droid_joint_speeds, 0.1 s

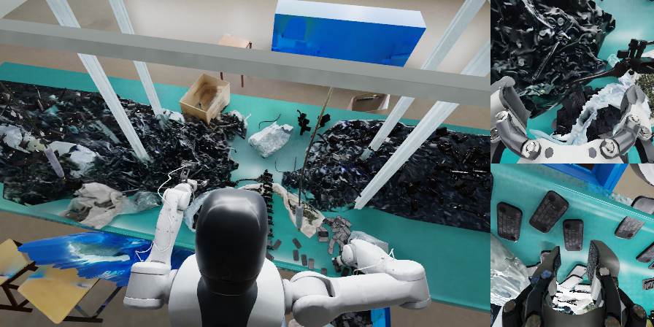R joints -114 17 65 -101 -175 -1 -29, 218 -506 35, 1 0 -100, -20 98 0, 34. L joints 70 -76 -85 -105 73 1 -61, 554 243 223, 79 -12 -60, -15 -99 0, 120. Camera -102 -49 1362, 56 3 -83, 7 -100 1

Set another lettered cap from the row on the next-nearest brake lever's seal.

[-0.49, 0.19, 0.24, 0.07, 0.23, 0.05, 0.31, 0.73, 0.00, 0.00, 0.00, 0.00, 0.00, 0.00, 0.00, 0.00]
